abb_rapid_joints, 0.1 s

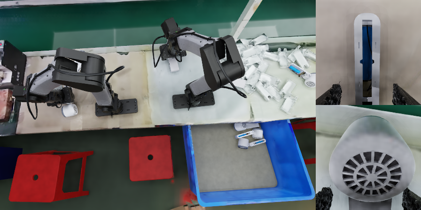R joints 21 77 36 -32 5 14, 247 -105 36, 31 3 -95, 11 -99 0, 73. L joints 85 83 45 -48 15 77, 63 409 43, 26 2 -96, 12 -99 1, 54. Camera -247 12 859, 27 -3 -96, -10 -100 0
T_ROB_R: MoveAbsJ [21.2,76.6,36.5,-31.7,4.5,13.7], vmax, fine, tool0;
T_ROB_R: g_MoveTo 73.0;
T_ROB_L: MoveAbsJ [84.8,83.2,44.6,-48.5,14.6,77.0], vmax, fine, tool0;
T_ROB_L: g_MoveTo 53.8;

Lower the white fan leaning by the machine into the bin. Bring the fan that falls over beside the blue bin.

T_ROB_R: MoveAbsJ [20.6,77.1,34.2,-30.4,3.8,13.2], vmax, fine, tool0;
T_ROB_R: g_MoveTo 73.6;
T_ROB_L: MoveAbsJ [84.4,83.3,42.5,-45.5,14.0,75.6], vmax, fine, tool0;
T_ROB_L: g_MoveTo 53.0;
